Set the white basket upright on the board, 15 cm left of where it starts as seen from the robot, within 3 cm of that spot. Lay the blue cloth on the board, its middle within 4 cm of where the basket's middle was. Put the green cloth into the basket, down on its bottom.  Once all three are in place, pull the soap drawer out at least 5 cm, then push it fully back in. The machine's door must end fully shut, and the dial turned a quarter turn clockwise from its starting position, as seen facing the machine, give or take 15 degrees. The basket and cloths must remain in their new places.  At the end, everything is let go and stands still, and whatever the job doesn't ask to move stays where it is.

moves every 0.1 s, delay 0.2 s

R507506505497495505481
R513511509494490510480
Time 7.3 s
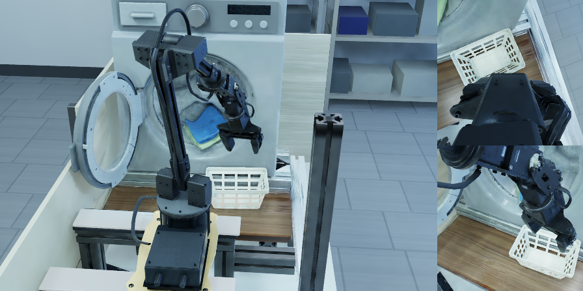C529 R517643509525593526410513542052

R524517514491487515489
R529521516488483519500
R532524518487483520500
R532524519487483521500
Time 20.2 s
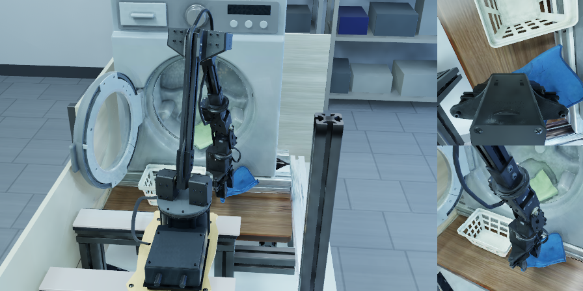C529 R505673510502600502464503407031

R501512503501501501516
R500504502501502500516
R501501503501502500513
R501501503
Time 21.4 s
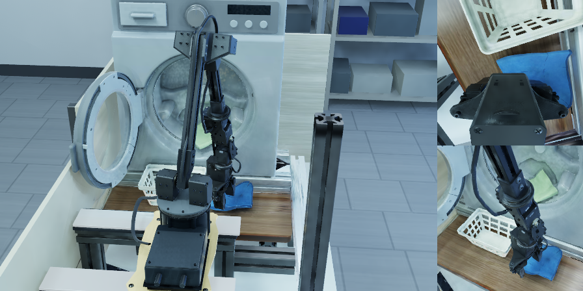C529 R505679511501600502461502408045

R499470497
R495458506506487500507
R491455513510476500507
R488454520513471500500
R486453524514467500500
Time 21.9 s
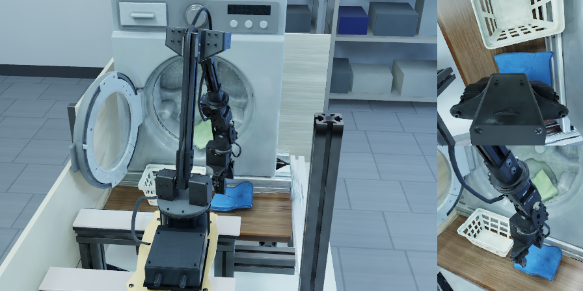C529 R505667514500600509474508404050

R488458532514468501500
R490463538514470501500
R496478543511476500500
R500491547508481500500
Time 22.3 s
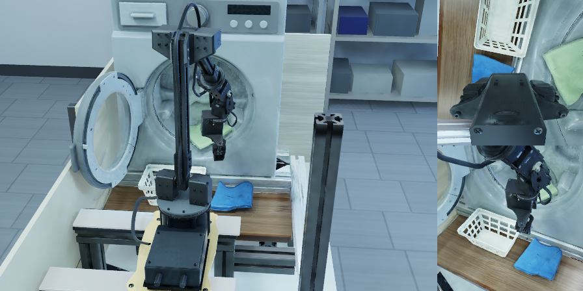C529 R500650525491596526519527406051

R501500537504487501500
R500502525502491501500
R499501511500495500500
R499501503
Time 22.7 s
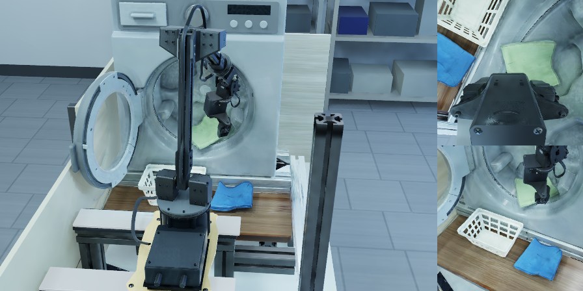C529 R500646541484593534541537417051

R498500499
R499500498
R498500498
R498500498
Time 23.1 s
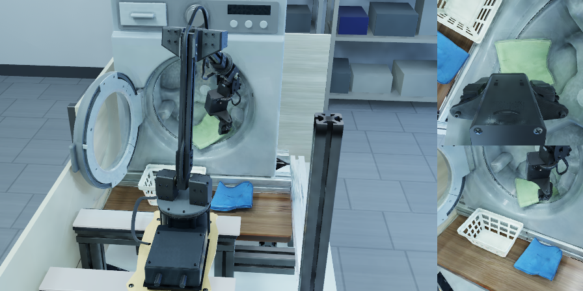C529 R500646544483592534543538418051

hold
hold
hold
R500507503
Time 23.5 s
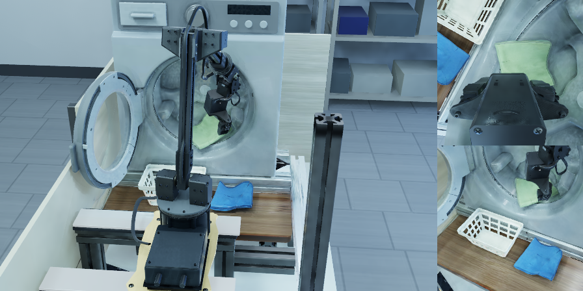C529 R500646543483593533544538418051

R501512507
R501516509
R501516510
R501515509
R500513509
